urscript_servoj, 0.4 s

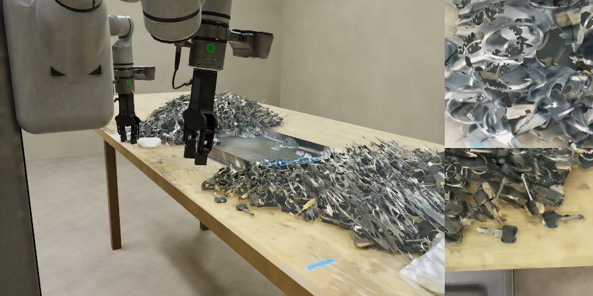R joints 12 69 -80 -127 -91 -123 227, 138 -329 118, -14 0 -99, -2 -100 0, 39. L joints -11 -81 109 124 125 101 -255, 195 281 13, 1 0 -100, 40 -92 0, 38. Camera -143 -946 298, 46 85 -25, 88 -47 0
servoj([0.2112, 1.2020, -1.3971, -2.2217, -1.5962, -2.1494, 3.9588]) # right
rq_move(103) # right
servoj([-0.1982, -1.4205, 1.8995, 2.1631, 2.1841, 1.7685, -4.4462]) # left
rq_move(107) # left

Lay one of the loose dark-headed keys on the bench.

rq_move(108) # right
servoj([-0.1999, -1.4205, 1.8989, 2.1625, 2.1818, 1.7710, -4.4493]) # left
rq_move(137) # left
